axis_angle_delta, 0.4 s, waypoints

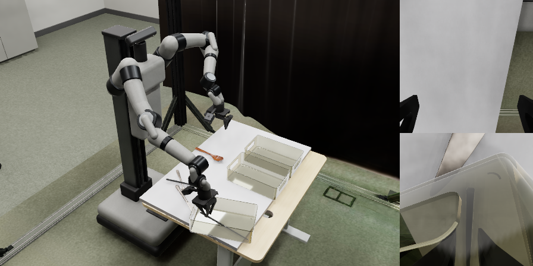R 548 -301 30, 18 -3 -98, 8 100 -1, 20. L 314 178 128, 1 1 -100, -100 1 -1, 89. Camera 1153 -1301 1239, -45 69 -56, 84 54 0

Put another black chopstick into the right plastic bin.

right position: -0.6 0.9 8.2; rotation: 0.71 -0.16 0.68 1.2; gripper: 2.1
